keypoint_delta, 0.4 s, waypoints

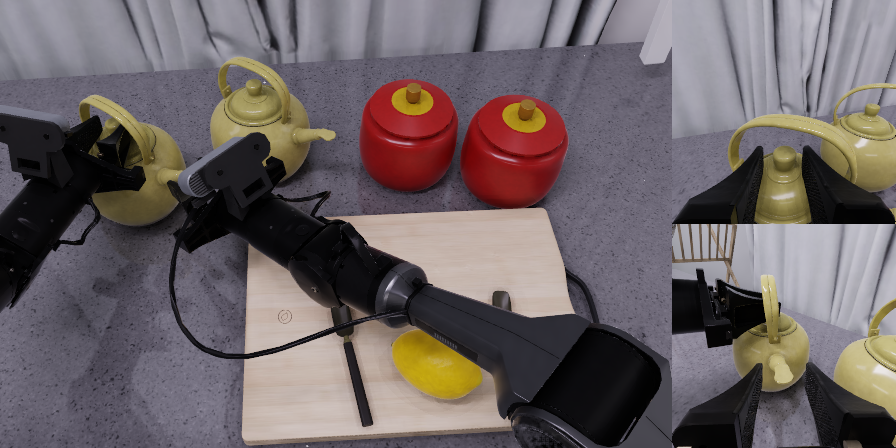R -164 535 461, -74 22 64, 65 1 76, 39. L -262 511 518, 24 14 96, 97 -1 -24, 33. Camera 641, 0 80 60, 100 0 0

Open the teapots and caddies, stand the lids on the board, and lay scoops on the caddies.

R500500500510501511491501489 L499500500488498502516498496
